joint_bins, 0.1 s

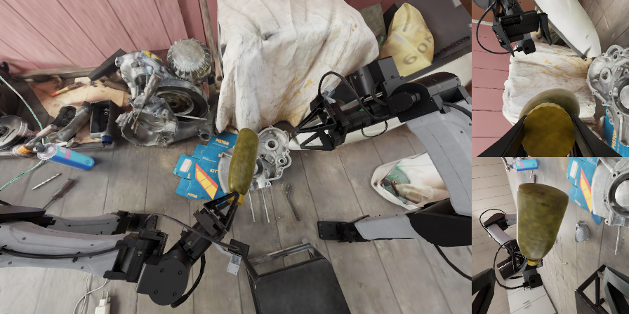R joints 23 99 110 -84 -63 27, 247 -167 337, -23 87 -43, -3 -45 -89, 98. L joints -98 85 65 9 -56 70, 82 8 312, 75 -65 -12, -21 -6 -98, 38. Camera 53 2 704, 34 2 -94, 4 -100 0

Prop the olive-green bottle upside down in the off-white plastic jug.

129 128 128 130 127 130 255 126 133 130 138 127 139 0
